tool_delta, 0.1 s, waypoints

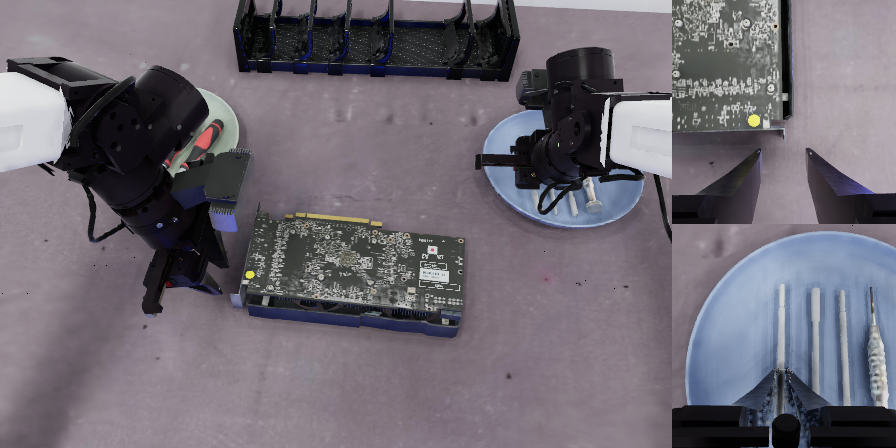R 244 594 515, 1 85 53, 100 0 -3, 5. L -124 552 341, 33 94 -4, -12 0 -99, 30. Camera 621, 0 81 59, 100 0 0

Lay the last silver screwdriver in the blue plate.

R499499505500501501512 L500500500500500500501
